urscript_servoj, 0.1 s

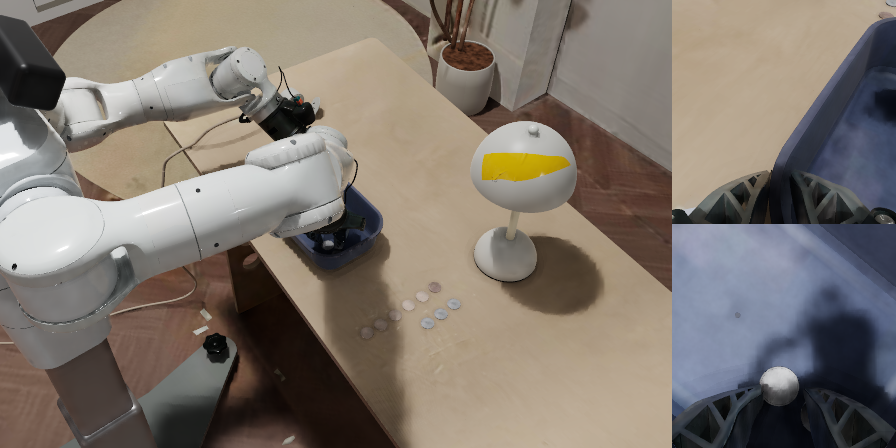R joints 1 -80 -42 -71 126 40 -15, 473 -16 6, 12 10 -99, 64 -77 0, 32. L joints 56 -63 -64 -66 -2 30 -56, 560 130 47, 38 -60 -71, -83 -56 4, 11. Camera -43 -792 1086, 38 55 -74, 82 -57 0
servoj([0.0172, -1.4010, -0.7254, -1.2321, 2.2016, 0.7015, -0.2619]) # right
rq_move(160) # right
servoj([0.9861, -1.1027, -1.1119, -1.1470, -0.0335, 0.5149, -0.9715]) # left
rq_move(223) # left

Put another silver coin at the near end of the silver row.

servoj([0.0168, -1.4015, -0.7254, -1.2308, 2.2016, 0.7016, -0.2611]) # right
rq_move(205) # right
rq_move(245) # left
